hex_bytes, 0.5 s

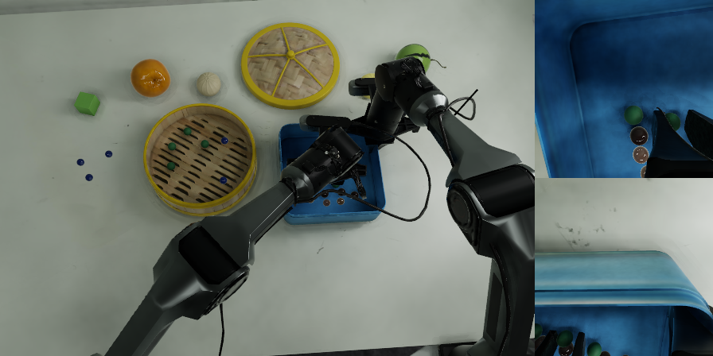R 205 830 381, 1 100 -8, 100 -1 5, 3. L 101 836 322, 1 98 20, 100 1 -10, 22. Camera 855, -1 94 35, 100 1 0

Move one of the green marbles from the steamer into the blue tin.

800800800800800800FFF89D68F4F079A835821B88
